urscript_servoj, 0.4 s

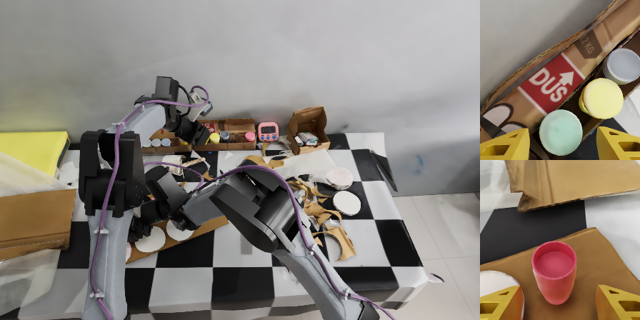R joints 50 136 82 25 -37 -16, 297 281 34, -2 92 -39, 100 0 -5, 43. L joints -9 139 118 -36 24 29, 576 76 66, 43 -47 -77, -71 -70 3, 41. Camera -110 2 723, 66 -5 -75, -7 -100 0
servoj([0.8751, 2.3805, 1.4301, 0.4411, -0.6459, -0.2745]) # right
rq_move(136) # right
servoj([-0.1524, 2.4330, 2.0631, -0.6252, 0.4114, 0.5074]) # left
rq_move(142) # left

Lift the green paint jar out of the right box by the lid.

servoj([0.8509, 2.2512, 1.3639, 0.4086, -0.6863, -0.2981]) # right
rq_move(135) # right
servoj([-0.1551, 2.4362, 2.0440, -0.5745, 0.4115, 0.5050]) # left
rq_move(141) # left
